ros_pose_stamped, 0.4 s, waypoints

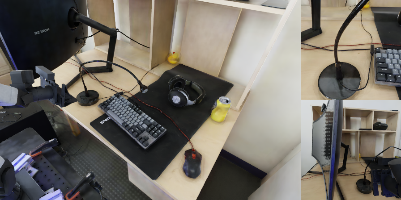R 360 196 98, 94 -2 -35, -2 -100 1, 74. Camera 90 -447 608, 63 43 -65, 59 -81 4
pose: {position: {x: 0.3599, y: 0.1959, z: 0.0984}, orientation: {x: 0.823, y: -0.005, z: 0.569, w: 0.008}}
gripper: {position: 0.0740}

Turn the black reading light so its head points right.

finished: true
